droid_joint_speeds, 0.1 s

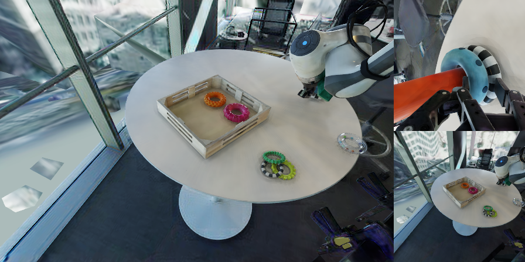R joints 9 41 -18 -108 -60 140 41, 625 -211 46, 8 -72 -68, -8 68 -73, 40. Camera 290 524 479, 60 -34 -73, -48 -88 1

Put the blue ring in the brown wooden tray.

[0.01, 0.00, 0.00, 0.00, 0.00, 0.00, 0.01, 0.55]
